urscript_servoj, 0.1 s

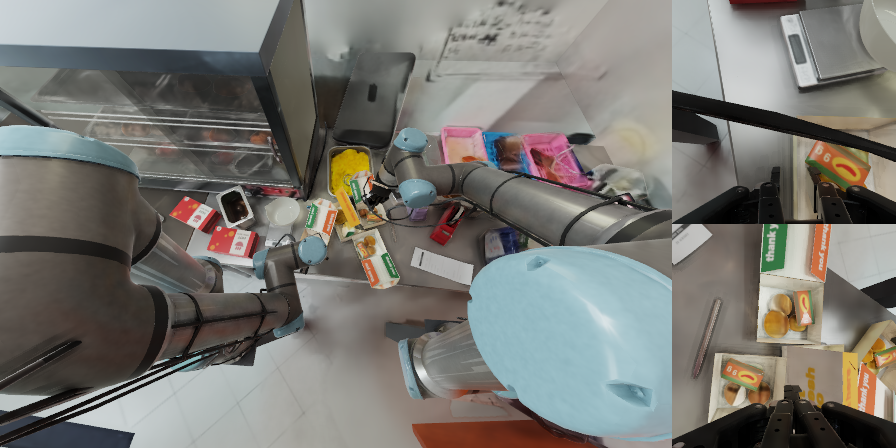R joints 98 -76 116 -126 -77 -17, 454 -92 167, -10 21 -97, -41 88 24, 0. L joints 20 -75 148 -155 -76 35, 286 143 40, 18 20 -96, 95 -29 12, 28. Camera 80 -1 866, 39 5 -92, 5 -100 -3
servoj([1.7088, -1.3203, 2.0233, -2.2009, -1.3436, -0.3051]) # right
rq_move(254) # right
servoj([0.3542, -1.3117, 2.5755, -2.7079, -1.3328, 0.6170]) # left
rq_move(174) # left

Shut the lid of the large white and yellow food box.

rq_move(255) # right
servoj([0.3531, -1.3030, 2.5737, -2.7071, -1.3307, 0.6158]) # left
rq_move(255) # left
